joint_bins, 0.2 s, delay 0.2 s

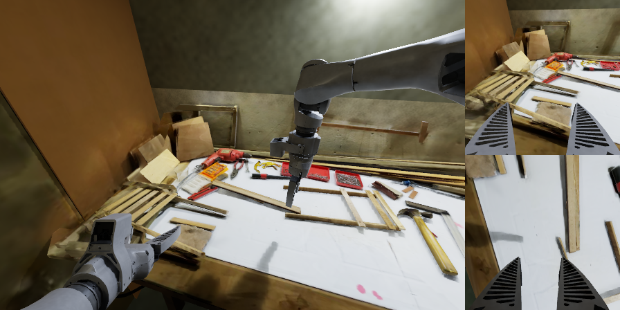R joints 64 -30 -120 -85 67 -70 44, 543 -180 179, 0 0 -100, 87 -49 0, 74. L joints 104 21 -22 -175 -55 56 36, 381 239 208, 87 0 -50, 0 -100 0, 119. Base. Head 0 30. Camera 44 25 632, 87 1 -50, 0 -100 -1

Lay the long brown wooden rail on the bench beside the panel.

128 128 128 128 128 128 128 156 128 128 128 128 128 128 128 252 136 128 129 128 128
